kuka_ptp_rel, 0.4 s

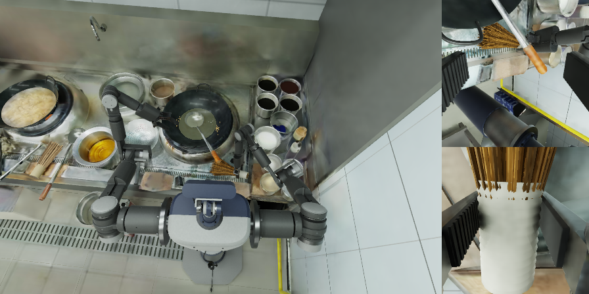R joints -48 89 53 -78 32 126 -24, 387 -155 7, -26 -9 -96, 89 -41 -20, 43. L joints -148 -88 93 -101 -73 129 -62, 492 217 366, -2 -69 -72, -3 -72 69, 73. Camera -173 -29 1378, 48 0 -88, 3 -100 2

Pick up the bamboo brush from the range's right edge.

R: PTP_REL {A1 1.29, A2 -1.08, A3 1.66, A4 -5.00, A5 2.14, A6 5.66, A7 1.83}
R: GRIP(0.0)
L: GRIP(74.8)
